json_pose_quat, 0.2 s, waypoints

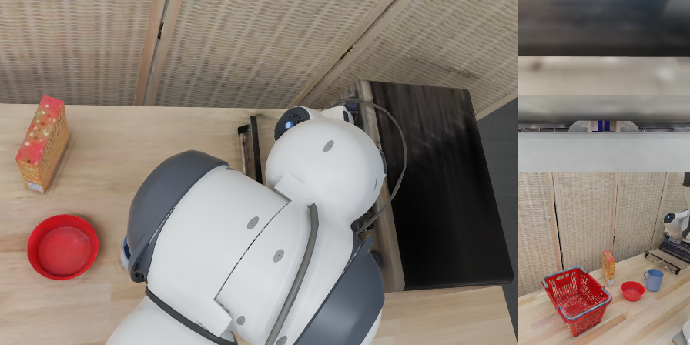R 436 -511 142, -2 -77 -64, -100 2 0, 0. Camera 150 0 957, 31 -32 -90, -10 -95 30
{"arm": {"position": [0.436, -0.511, 0.142], "rotation": [0.304, 0.632, -0.648, 0.297], "gripper": 0.000}}

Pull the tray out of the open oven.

{"arm": {"position": [0.436, -0.493, 0.140], "rotation": [0.304, 0.633, -0.648, 0.296], "gripper": 0.001}}
